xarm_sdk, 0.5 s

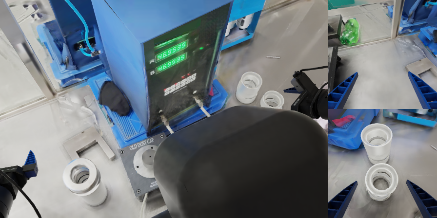R 297 -487 70, 66 24 -71, 35 -94 0, 101. L 444 321 171, 80 -21 -57, -25 -97 0, 102. Camera 15 81 955, 43 -22 -88, -45 -89 0
right.set_servo_cartesian([297.4, -486.8, 69.6, 179.8, -44.8, 20.4])
right.set_gripper_position(844)
left.set_servo_cartesian([443.7, 320.6, 170.7, -179.9, -55.4, -14.6])
left.set_gripper_position(849)

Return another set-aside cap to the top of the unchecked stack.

right.set_servo_cartesian([309.0, -482.4, 57.4, 179.9, -44.9, 20.3])
right.set_gripper_position(850)
left.set_gripper_position(850)
